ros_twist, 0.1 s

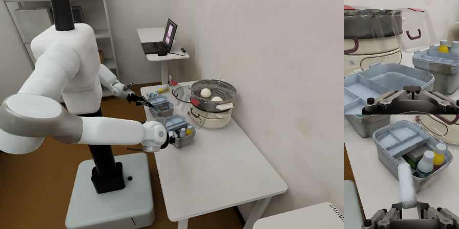R 391 -263 148, 29 59 -75, 93 -35 9, 25. L 355 147 98, 79 -58 -19, -59 -81 -1, 0. Camera 268 -931 822, 16 79 -59, 98 -20 0

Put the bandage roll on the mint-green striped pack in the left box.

right_twist: {linear: {x: 0.021, y: 0.273, z: 0.023}, angular: {x: -0.21, y: 0.06, z: 0.54}}
right_gripper: {position: 0.011}
left_twist: {linear: {x: 0.000, y: 0.000, z: 0.000}, angular: {x: 0.00, y: 0.00, z: 0.00}}
left_gripper: {position: 0.000}
